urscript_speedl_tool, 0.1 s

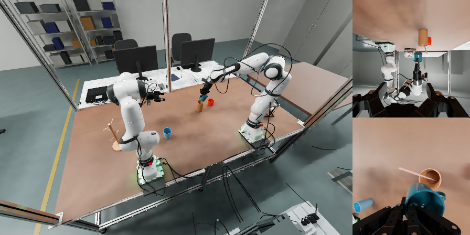R 269 846 1164, -39 92 -10, 83 39 39, 8. L -110 768 1049, 97 20 16, -16 0 99, 89. Camera 1093, 0 71 71, 100 0 0

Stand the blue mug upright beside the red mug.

speedl(in_tool([-0.016, 0.116, 0.044, -0.25, -0.06, -0.12]), a=5) # right
rq_move(254) # right
speedl(in_tool([0.000, 0.000, 0.000, 0.00, 0.00, 0.00]), a=5) # left
rq_move(1) # left
